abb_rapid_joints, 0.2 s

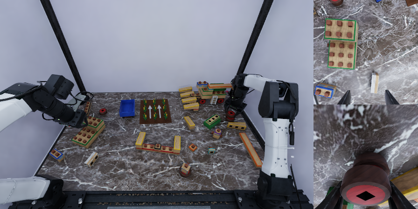R joints -3 133 113 -70 0 40, 449 -442 45, 0 1 -100, -72 -69 -1, 51. L joints -18 65 67 -69 -1 0, 236 331 207, 39 -11 -91, -27 -96 0, 43. Camera -179 3 660, 76 1 -65, 0 -100 -1
T_ROB_R: MoveAbsJ [-3.4,132.8,113.2,-70.1,-0.1,40.3], vmax, fine, tool0;
T_ROB_R: g_MoveTo 50.9;
T_ROB_L: MoveAbsJ [-17.8,64.5,66.9,-68.8,-0.6,-0.1], vmax, fine, tool0;
T_ROB_L: g_MoveTo 43.1;

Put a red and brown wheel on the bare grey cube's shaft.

T_ROB_R: MoveAbsJ [0.4,130.1,122.0,-81.5,-0.1,41.0], vmax, fine, tool0;
T_ROB_R: g_MoveTo 10.2;
T_ROB_L: g_MoveTo 43.7;
